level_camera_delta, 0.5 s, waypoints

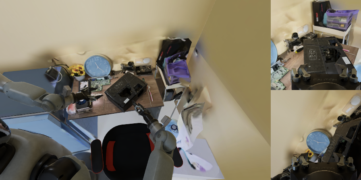R 3 694 414, -50 17 85, 56 81 17, 70. L -258 728 520, 66 47 58, 65 2 -76, 75. Camera 952, 0 80 60, 100 0 0

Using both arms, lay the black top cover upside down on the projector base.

R483497487495497516498 L566522488497505502499
